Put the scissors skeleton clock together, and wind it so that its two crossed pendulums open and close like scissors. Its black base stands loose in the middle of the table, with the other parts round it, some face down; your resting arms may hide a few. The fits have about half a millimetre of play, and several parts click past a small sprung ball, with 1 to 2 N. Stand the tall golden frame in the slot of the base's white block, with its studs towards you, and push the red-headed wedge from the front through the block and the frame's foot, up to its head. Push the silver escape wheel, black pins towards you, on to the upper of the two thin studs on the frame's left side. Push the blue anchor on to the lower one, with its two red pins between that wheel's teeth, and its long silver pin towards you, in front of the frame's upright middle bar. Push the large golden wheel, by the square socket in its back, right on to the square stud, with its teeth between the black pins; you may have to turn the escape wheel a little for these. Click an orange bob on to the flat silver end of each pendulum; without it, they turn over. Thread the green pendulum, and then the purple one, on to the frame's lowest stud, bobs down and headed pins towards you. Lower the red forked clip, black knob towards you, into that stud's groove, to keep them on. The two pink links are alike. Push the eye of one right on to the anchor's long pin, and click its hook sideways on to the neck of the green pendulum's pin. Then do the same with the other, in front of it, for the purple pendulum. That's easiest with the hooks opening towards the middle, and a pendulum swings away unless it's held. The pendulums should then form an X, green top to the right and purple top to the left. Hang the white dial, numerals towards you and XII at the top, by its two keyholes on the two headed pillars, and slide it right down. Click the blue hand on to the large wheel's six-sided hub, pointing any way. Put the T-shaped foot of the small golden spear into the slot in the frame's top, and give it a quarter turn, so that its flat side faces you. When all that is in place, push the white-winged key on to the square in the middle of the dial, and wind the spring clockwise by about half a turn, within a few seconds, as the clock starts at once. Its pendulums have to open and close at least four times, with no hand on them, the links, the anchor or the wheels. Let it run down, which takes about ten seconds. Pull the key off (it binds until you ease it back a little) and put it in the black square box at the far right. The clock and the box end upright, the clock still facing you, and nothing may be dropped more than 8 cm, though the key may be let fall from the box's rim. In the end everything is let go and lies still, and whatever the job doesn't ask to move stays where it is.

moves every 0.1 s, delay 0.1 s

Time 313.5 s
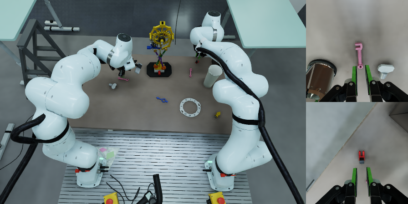C564 R585749463500600500564500423022e596664346 L450751423483598503481500402020e417639320

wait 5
R500512500
R500524499500502500500
R500529501
R499524502
R499513501
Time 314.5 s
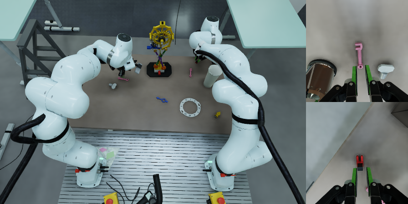C564 R585758463500600500563500422022e596665347 L450751423483598503481500402020e417639320

R499510501
R499506501
R499505502
R500502501500499500478
R500502501500499500478
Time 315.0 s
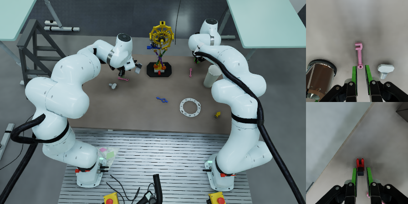C564 R585761463500600500563500422018e595666347 L450751423483598503481500402020e417639320

R500501501500500500481
R500501501500500500488
R500501501500500500488
R500501501500500500488
hold
hold
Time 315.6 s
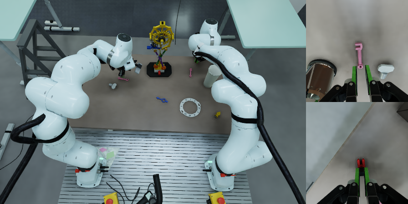C564 R585761463500600500563500422012e595665347 L450751423483598503481500402020e417639320

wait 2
R500494500
R500487499
R500474498500499499490
R500466496500498499490
R502462486498489493490
R504464478497481488490
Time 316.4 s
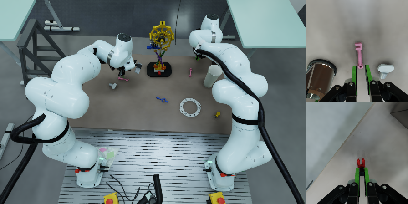C564 R585750461503600499569497428012e595661343 L450751423483598503481500402020e417639320

R502465470497477485490
R503466467497475485490
R506470467496474484490
R505472470496474483490
R504474472496474483490
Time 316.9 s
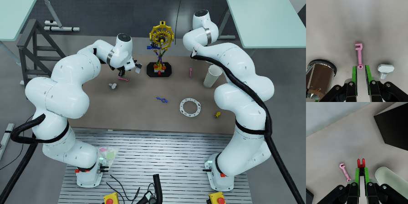C564 R586733446531595500590470467012e592650331 L450751423483598503481500402020e417639320

R505474472496474484490
R505474473496474484490
R503475474496475484490
R498478475495475484490
R496478476495474483490
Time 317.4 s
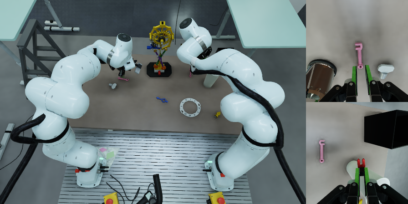C564 R586721434555583512582444514011e592641317 L450751423483598503481500402020e417639320

R492479477495474483490
R489481477495475483490
R485484480495476483490
R482486483496475482490
R478490485496475481490
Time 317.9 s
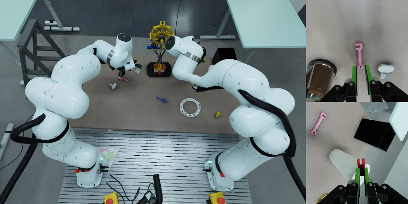C564 R578713424568566533545428553011e594636305 L450751423483598503481500402020e417639320

R477492487496475481490
R475495490496476481490
R474496493497476481490
R472498495498476481490
R471499496498476480490
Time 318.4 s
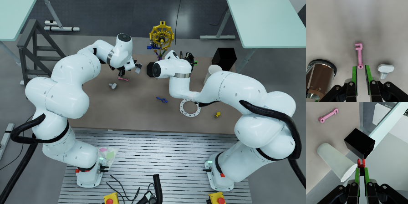C564 R564712420567546558490427568011e593634300 L450751423483598503481500402020e417639320

R471499496498477480490
R470499497498477480490
R469500498499477479490
R468500498500477479490
R466501498501477478490
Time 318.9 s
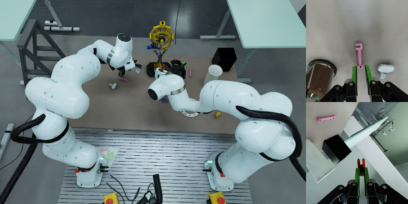C564 R548713419551526582438446556011e591634298 L450751423483598503481500402020e417639320

R464501500502477478490
R463502502503478479490
R461502503503478479490
R459502505504479479490
R459503507505479479490
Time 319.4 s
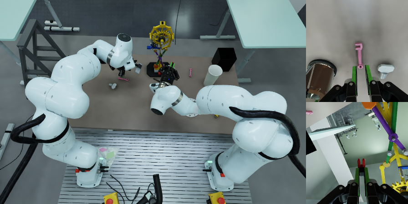C564 R528714420522508597405478523011e588635300 L450751423483598503481500402020e417639320

R464504507505483483490
R469502508504486487490
R479499513503491491490
R486499519502493494490
R493499520501497498490
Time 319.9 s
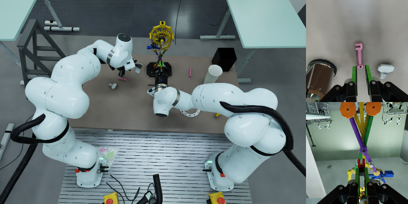C564 R515716427502500600400500502011e584638304 L450751423483598503481500402020e417639320

R495499517
R497498507
R498499501
R499498498
R499498498
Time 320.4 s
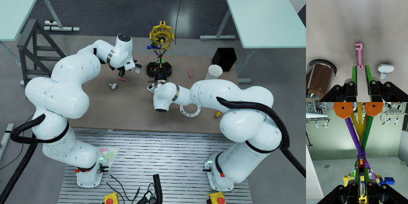C564 R514717431501500600400500501011e583639307 L450751423483598503481500402020e417639320

R499498498
R499498499
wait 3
R501500502499499499490
R501501504
R501504503
R499506501
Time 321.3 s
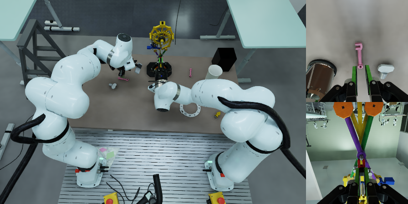C564 R514717432499501600400501499011e583639307 L450751423483598503481500402020e417639320

R499507500
R500508501
R500511501
R500500500
R500500500500500500490
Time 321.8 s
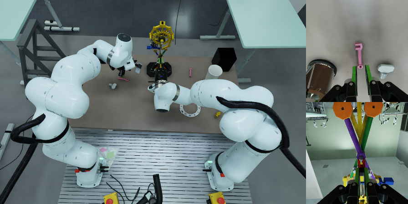C564 R514717431500499600400501500011e583639307 L450751423483598503481500402020e417639320

hold
hold
hold
hold
R500498501
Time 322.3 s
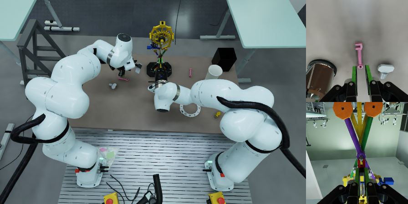C564 R514717431499500600400501499011e583639307 L450751423483598503481500402020e417639320

R500496502498501500490
R500496500
R499497496
R500499496
R501500497
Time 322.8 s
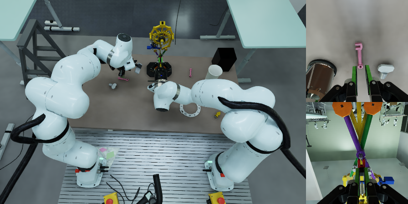C564 R514716431500501600400501500011e584639306 L450751423483598503481500402020e417639320

hold
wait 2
R501500502496500499490
R500502504493500499490
R499503504494499500490
R500506502
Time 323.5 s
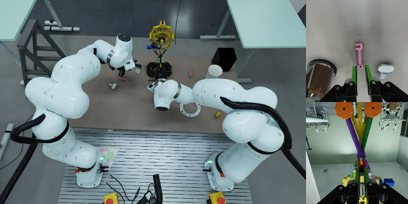C564 R514716432500508600400501500011e585638306 L450751423483598503481500402020e417639320

R500507500
R500509500
R500511500
R500512500
R500500500500500500490
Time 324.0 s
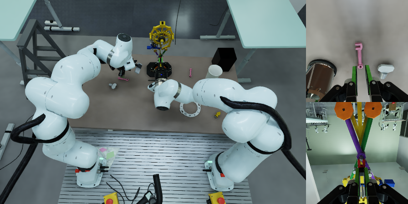C564 R514717432500506600400501500011e585638306 L450751423483598503481500402020e417639320

hold
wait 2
R500498500
R500496500498500499490
R500496498
R500498496
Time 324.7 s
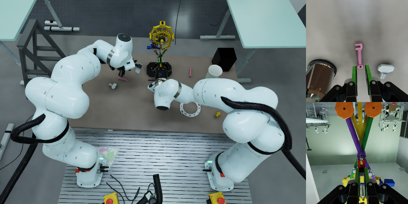C564 R514716431500508600400501500011e585638306 L450751423483598503481500402020e417639320

R500501497
R500501498
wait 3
R500500502
R500500504499499500490
R499504504
